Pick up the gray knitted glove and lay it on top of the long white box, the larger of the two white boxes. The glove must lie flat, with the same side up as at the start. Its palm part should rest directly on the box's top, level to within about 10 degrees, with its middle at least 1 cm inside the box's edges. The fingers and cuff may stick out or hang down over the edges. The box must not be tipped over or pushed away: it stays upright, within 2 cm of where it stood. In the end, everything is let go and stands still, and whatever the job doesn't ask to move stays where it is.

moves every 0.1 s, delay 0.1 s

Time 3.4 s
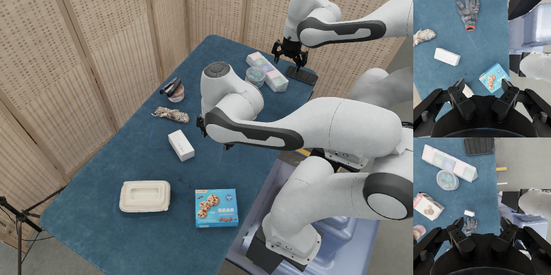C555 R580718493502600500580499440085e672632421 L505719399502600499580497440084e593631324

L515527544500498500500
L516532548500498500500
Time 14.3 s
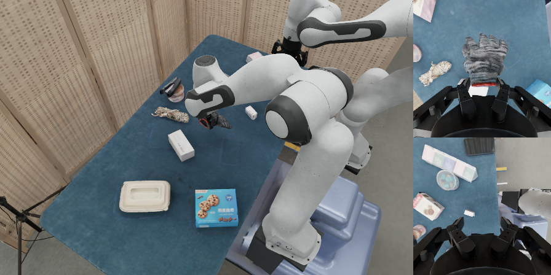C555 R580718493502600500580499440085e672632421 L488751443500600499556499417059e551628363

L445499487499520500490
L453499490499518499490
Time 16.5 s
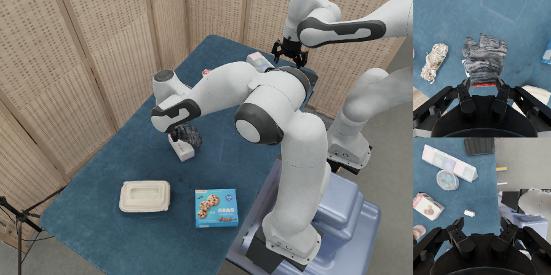C555 R580718493502600500580499440085e672632421 L460760436500600499528499404059e534635369

L488523498
L490522498
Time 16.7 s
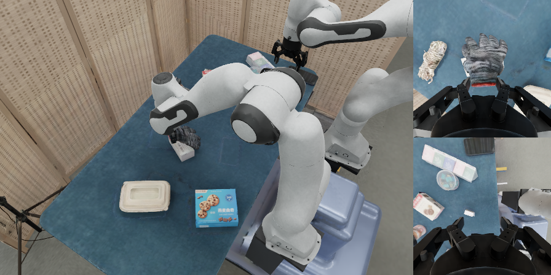C555 R580718493502600500580499440085e672632421 L458766435500600499528499404059e531637370

L492515499
L493513499
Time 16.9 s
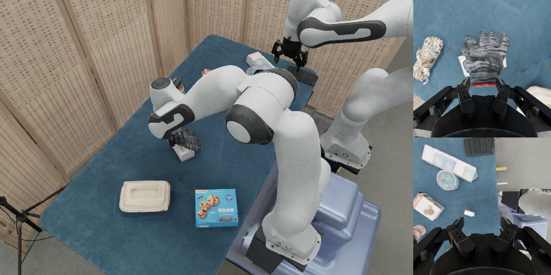C555 R580718493502600500580499440085e672632421 L457768435500600499528499404059e529639371

L493513499
L494511500
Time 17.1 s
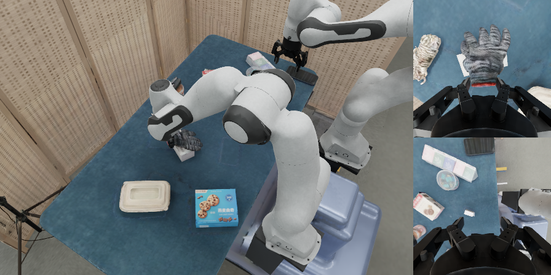C555 R580718493502600500580499440085e672632421 L455771435500600499528499404059e527640372

L495508500
L496508500
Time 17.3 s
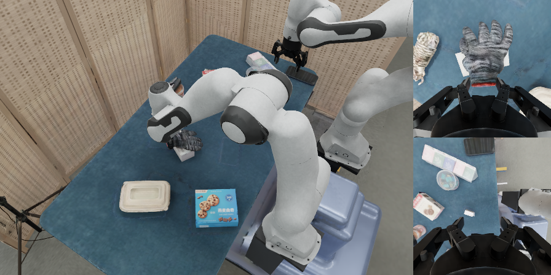C555 R580718493502600500580499440085e672632421 L455773435500600499528499404059e526641373

L496508499
L496506500
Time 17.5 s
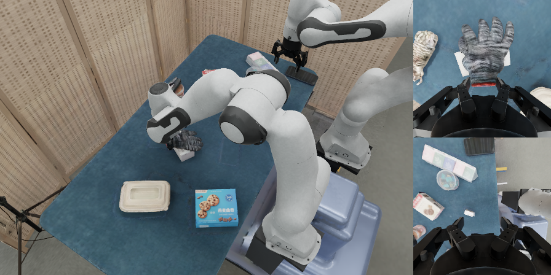C555 R580718493502600500580499440085e672632421 L454774435500600499528499404059e525642373

L497505500
L497506500
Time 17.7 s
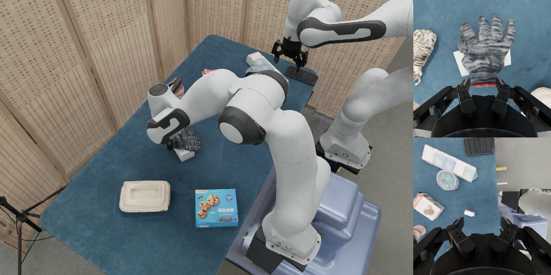C555 R580718493502600500580499440085e672632421 L454775434500600499528499404059e525642373

L498505500
L498503500
